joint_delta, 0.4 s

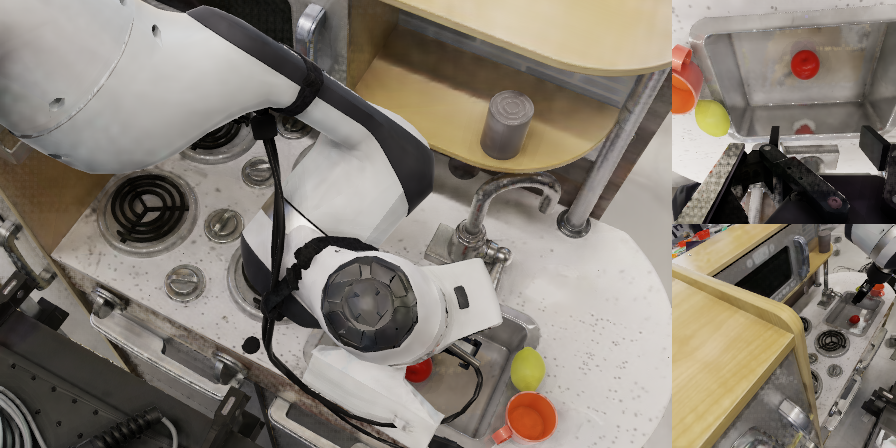R joints 16 58 -34 -111 109 153 -103, 564 -226 82, 38 -2 -93, 2 100 -1, 74. Camera 228 -311 906, 42 25 -87, 51 -86 0

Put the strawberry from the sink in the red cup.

R486550508538411493585499
